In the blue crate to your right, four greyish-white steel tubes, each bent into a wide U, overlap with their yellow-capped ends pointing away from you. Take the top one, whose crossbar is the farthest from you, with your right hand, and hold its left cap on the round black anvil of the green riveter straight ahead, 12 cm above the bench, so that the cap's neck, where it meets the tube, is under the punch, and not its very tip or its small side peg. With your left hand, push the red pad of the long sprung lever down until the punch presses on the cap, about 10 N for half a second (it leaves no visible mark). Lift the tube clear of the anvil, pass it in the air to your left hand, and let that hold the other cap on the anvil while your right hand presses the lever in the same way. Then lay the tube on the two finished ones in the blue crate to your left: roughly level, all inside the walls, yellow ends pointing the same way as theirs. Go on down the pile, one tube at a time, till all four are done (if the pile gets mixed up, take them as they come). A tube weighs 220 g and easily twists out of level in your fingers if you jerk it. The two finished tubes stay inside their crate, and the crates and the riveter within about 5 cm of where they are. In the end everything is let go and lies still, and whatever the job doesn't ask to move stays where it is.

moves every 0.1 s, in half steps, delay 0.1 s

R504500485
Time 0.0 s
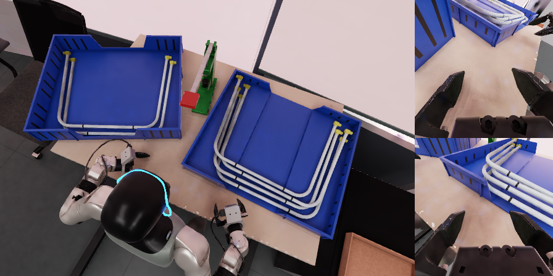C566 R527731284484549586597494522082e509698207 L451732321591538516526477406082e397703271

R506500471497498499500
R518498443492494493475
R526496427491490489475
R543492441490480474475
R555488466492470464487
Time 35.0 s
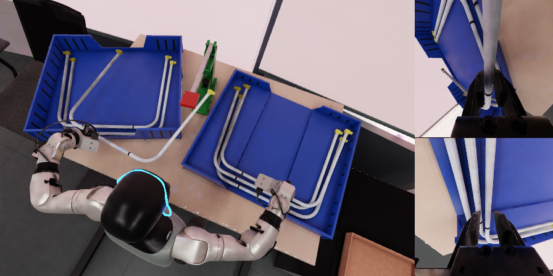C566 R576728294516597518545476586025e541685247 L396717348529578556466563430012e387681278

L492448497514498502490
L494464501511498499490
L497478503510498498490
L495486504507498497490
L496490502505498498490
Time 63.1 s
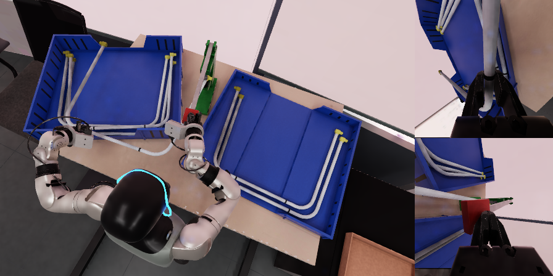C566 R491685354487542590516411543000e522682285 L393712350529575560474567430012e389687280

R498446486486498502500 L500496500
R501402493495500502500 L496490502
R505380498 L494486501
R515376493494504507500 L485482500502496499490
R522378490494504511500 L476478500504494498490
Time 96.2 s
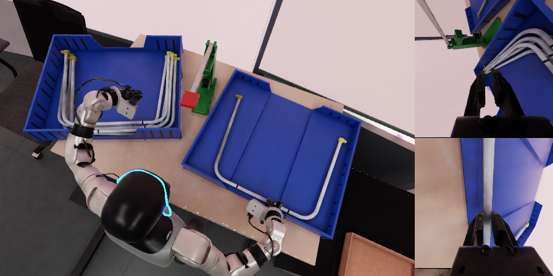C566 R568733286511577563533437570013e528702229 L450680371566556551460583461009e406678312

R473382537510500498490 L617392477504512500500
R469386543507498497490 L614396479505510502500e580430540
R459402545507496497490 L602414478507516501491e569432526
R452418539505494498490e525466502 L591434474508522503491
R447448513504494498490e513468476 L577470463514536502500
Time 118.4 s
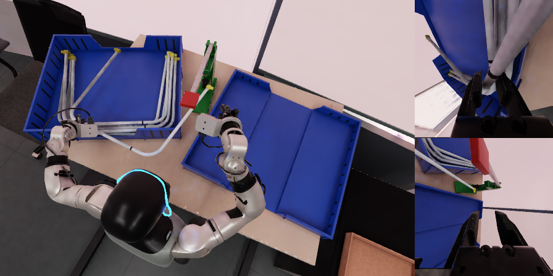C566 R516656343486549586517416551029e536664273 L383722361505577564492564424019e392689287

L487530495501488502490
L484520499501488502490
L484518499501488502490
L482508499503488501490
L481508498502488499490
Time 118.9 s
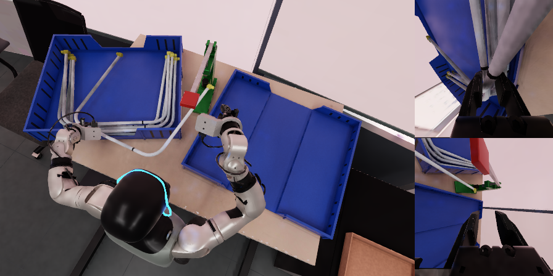C566 R516656343486549586517416551029e536664273 L384727360504577564491564424018e392691287

L481508498500488500490
Re502492495 L480508496500488500490
Re502492495 L480508496500488500490
L480508496500488500490
L480508496497488499490
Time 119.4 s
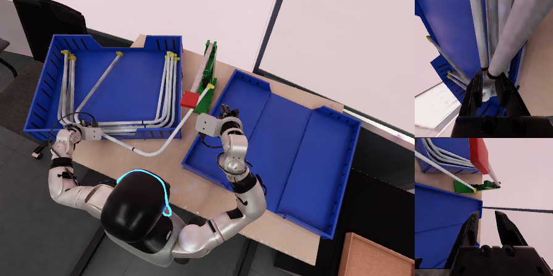C566 R516656342486549586517416551029e536663272 L384727361504576565491565425017e392691287

L482506495497490499490
L484506494497490499490
L484506494498492501490
L485504496498492501490
L487504495498496501490
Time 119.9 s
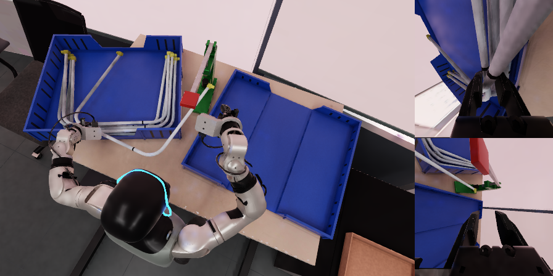C566 R516656343486549586517416551029e536663272 L384727361504576565492565425018e392691287

L487504495497498503490
L488502497499504507490
L489500501499510512490
L494500501499516516490
L501498502497522517490
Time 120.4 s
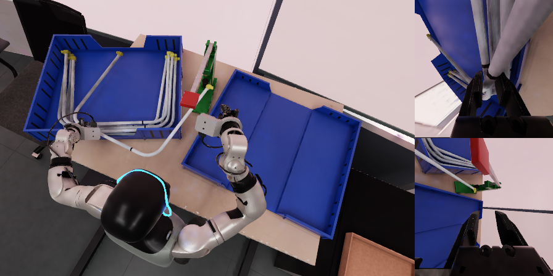C566 R516656343486549586517416551029e536663272 L382727361502575566489566425017e392690287

L504500500497522517490
L507500501498522514486
L509500500498518510486
L509502500496514506487
L510502498497510503490
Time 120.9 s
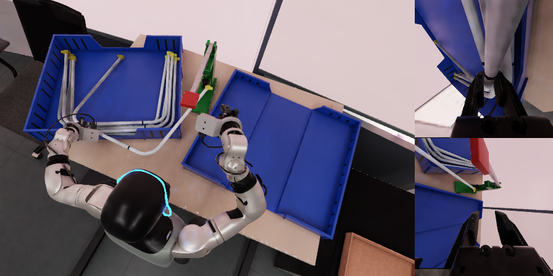C566 R516656343486549586517416551029e536663272 L381726362501575566475564427013e392688288

L510502498496508502490
L510502498498506501490
L510502498498506501490
L510502498498506501490
L508502499498506501490
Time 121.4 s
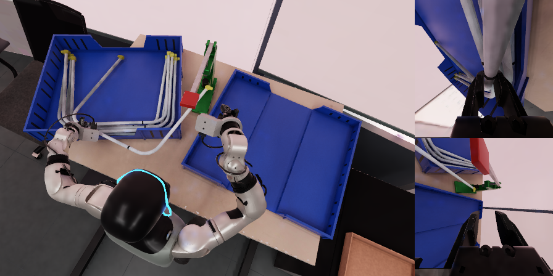C566 R516656343486549586517416551029e536663272 L381726362501576565474563427013e392688289

L508502499
L508502499
L506502499
L506502499
L504502498
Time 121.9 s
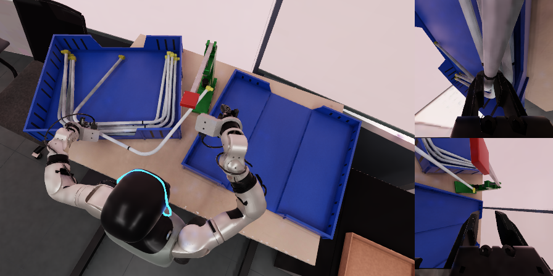C566 R516656343486549586517416551029e536663272 L381726362502576565472563427013e392688289

hold
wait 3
L501498497
L500494496
L499484492501498497490
L495476489
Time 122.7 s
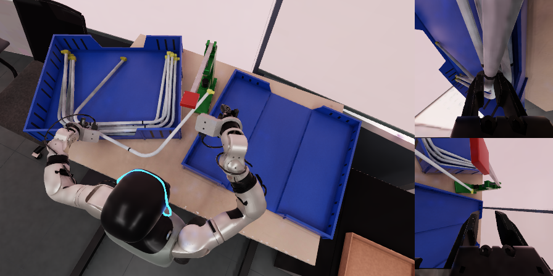C566 R516656343486549586517416551029e536663272 L382726361503577564471562427013e391687288

L491464489508496499490
L488454492513494500490
L488442497520494504490
L489434501525494506490
L490428502526494508490
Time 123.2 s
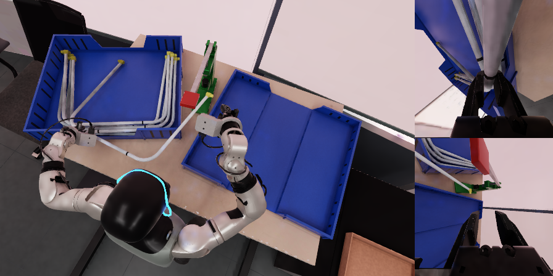C566 R516656343486549586517416551029e536663272 L381722355502576565471562427013e389687281

L489430501526494510490
L487432501525492511490
L487436500525494511490
L486444504521494508490
L486454504519494507490
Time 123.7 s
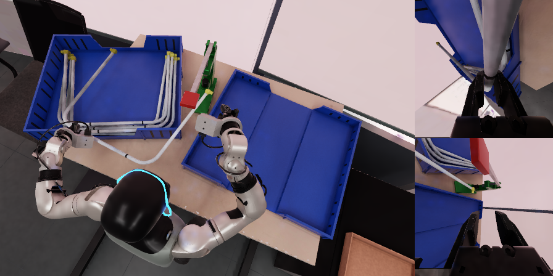C566 R516656343486549586517416551029e536663272 L380713352497568573469569434013e389687275

L488466508513494505490
L488474508511496504490
L489478509508496503490
L489478509510496502490
L489480509509496500490
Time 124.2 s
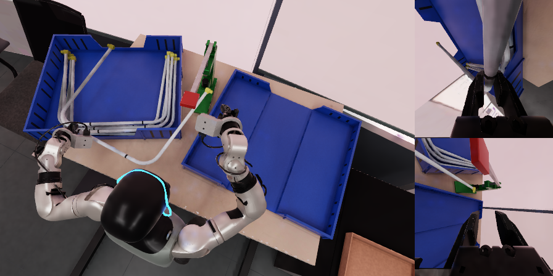C566 R516656343486549586517416551029e536663272 L380711352496566575468570437013e389688273

L489480509510496502490
L490484507507496501490
L496488506
L499494503
hold
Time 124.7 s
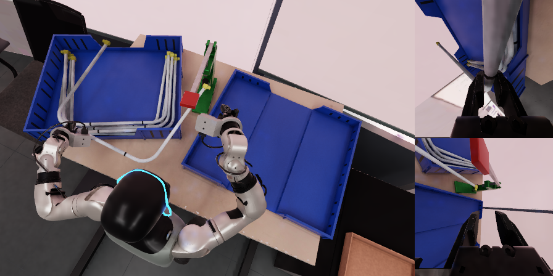C566 R516656343486549586517416551029e536663272 L379709353494563577469572438013e389687273

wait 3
L498498501
L496496500
L492490497
L489486496
L485482487499496498490
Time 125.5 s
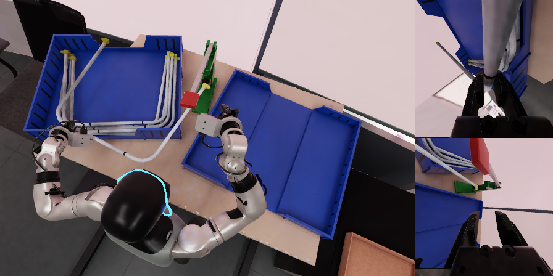C566 R516656343486549586517416551029e536663272 L378707353494562578468573439013e389687273

L480482480499492498490
L478480471500488496490
L477480464500486496490
L478486466502482495490
L482490471503480497490
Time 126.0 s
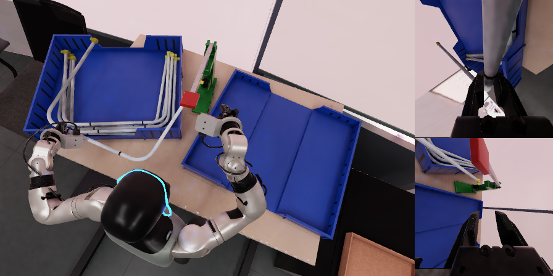C566 R516656343486549586517416551029e536663272 L374703348488563577473573437013e388686270

L486496484503478497490
L489500494501480497490
L492508510499480498490
L496516520498480496490
L499518527497478499490
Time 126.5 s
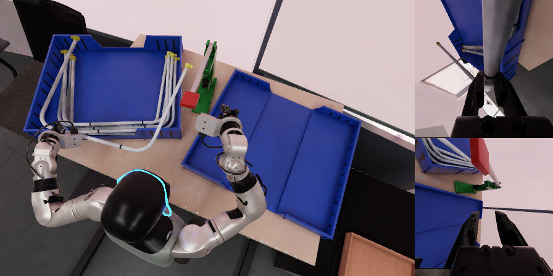C566 R516656343486549586517416551029e536663272 L371702347479561576484575436013e389688269

L500516529497480499490
L503518531497480499490
L503518531497480499490
L504518533497478499490
L504518533498480501490
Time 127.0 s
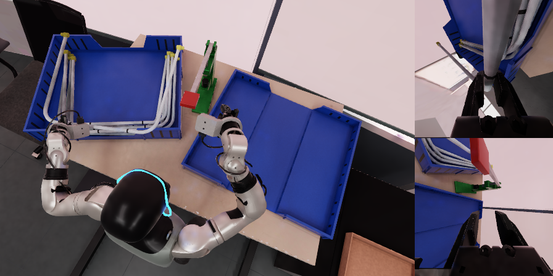C566 R516656343486549586517416551029e536663272 L373704355470561573495576435013e390690278

L505518531498482501490
L504516529498484501490
L504512523496486502490
L504508518496490502490
L502506510497494503490
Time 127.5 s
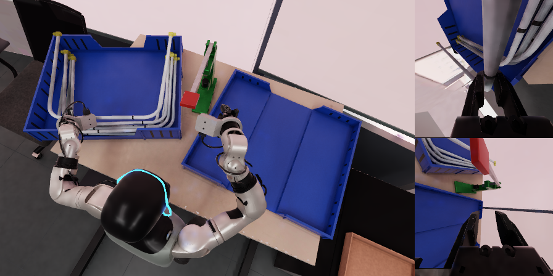C566 R516656343486549586517416551029e536663272 L374706362463562569504575435013e392691287

L501502508
L500498504
L500496504
L502494504
L502494504
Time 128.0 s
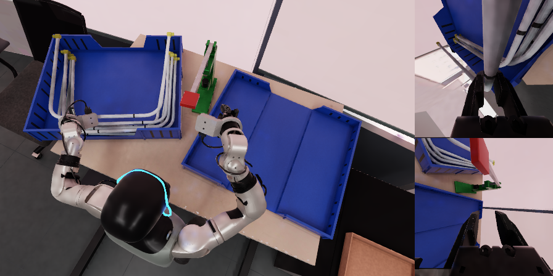C566 R516656343486549586517416551029e536663272 L374708362461563567505575434013e393691288

L502496504
L501498502
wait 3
L500502500
L502506499
L503516497497500503490
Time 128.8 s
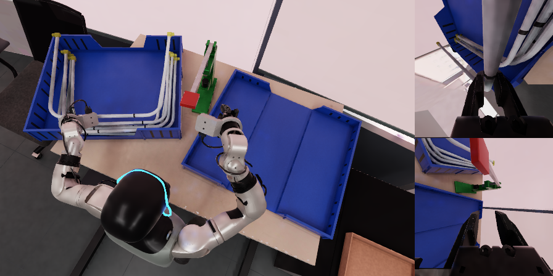C566 R516656343486549586517416551029e536663272 L374707363460562568504575434013e393691288

L504526494496500506490
L505534491493498510490
L505538491493498510490
L507540490493500510490
L509538491493500510490
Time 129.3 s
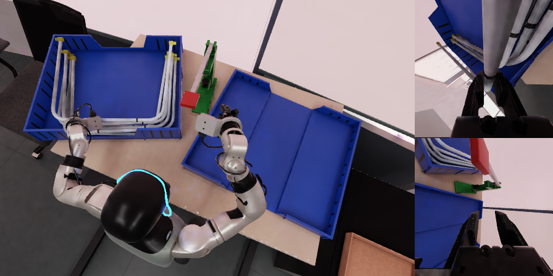C566 R516656343486549586517416551029e536663272 L375713362456562566500573431013e394693288

L510536493495500509490
L508538494495500509490
L508538494496500506490
L506538493
L504534494
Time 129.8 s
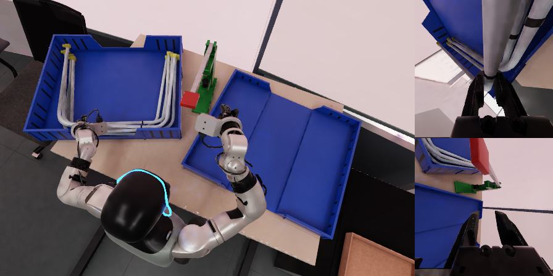C566 R516656343486549586517416551029e536663272 L377720360453561564494570429013e395696287

L503532497
L503526497
L503522497
L503512497
L501508497
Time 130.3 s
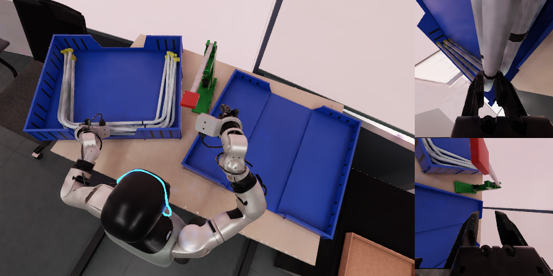C566 R516656343486549586517416551029e536663272 L378725360453561564494570429013e397699287

L501506497
L501506497
L501506497
L501506497
L501504497
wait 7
L502500499500500500514
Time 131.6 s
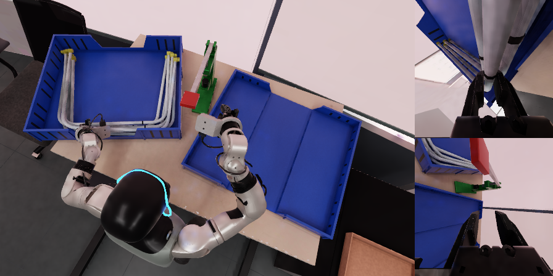C566 R516656343486549586517416551029e536663272 L378726360453561564495570429013e397699286

L501500497500500500511
L512492488498500501508
L521484477
L534468465
L544454458500504500500
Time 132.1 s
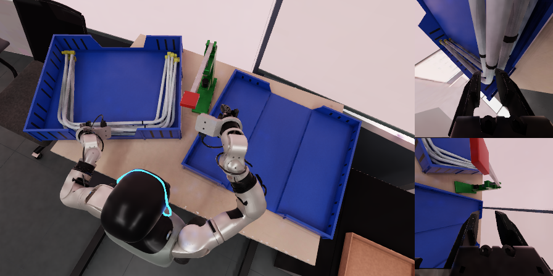C566 R516656343486549586517416551029e536663272 L380724357452561563495570428023e396698285

L547436463502512499500
L547428472502520499500
L538430487502526499507
L531438497499530498507
L519456502499522498500
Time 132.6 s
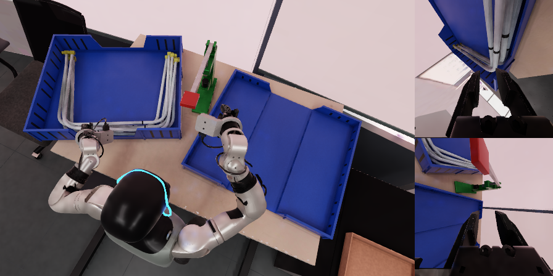C566 R516656343486549586517416551029e536663272 L389710351459560569485570430028e392693280

L512472503499516498500
L505490502499506498500
hold
hold
L498502496
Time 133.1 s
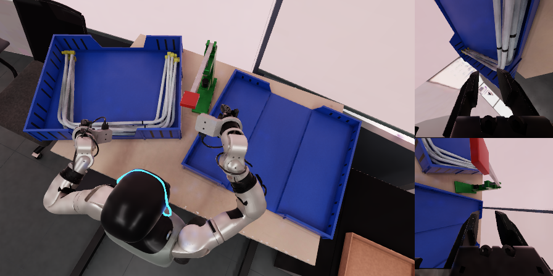C566 R516656343486549586517416551029e536663272 L391705352466559573479571432030e390690279

L498502496
L499502498
hold
hold
hold
hold
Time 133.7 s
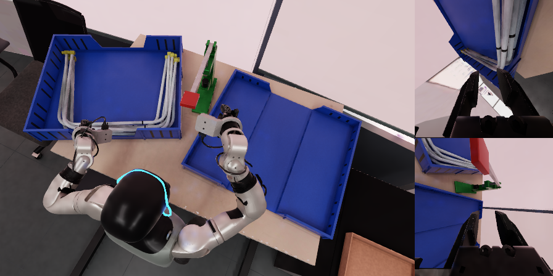C566 R516656343486549586517416551029e536663272 L391705351466560572480570432030e390690279

hold
hold
hold
hold
hold
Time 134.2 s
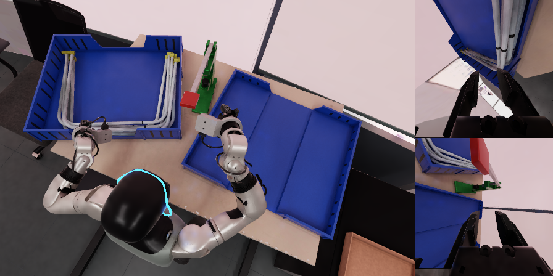C566 R516656343486549586517416551029e536663272 L391705351466560572480570432030e390690279

hold
hold
hold
hold
hold
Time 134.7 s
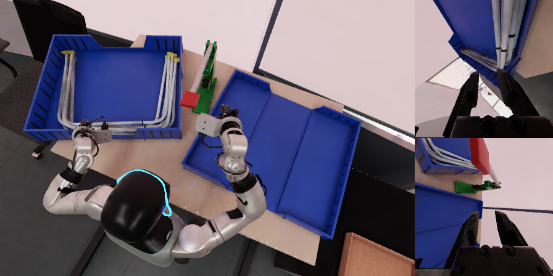C566 R516656343486549586517416551029e536663272 L391705351466560572480570432030e390690279

done
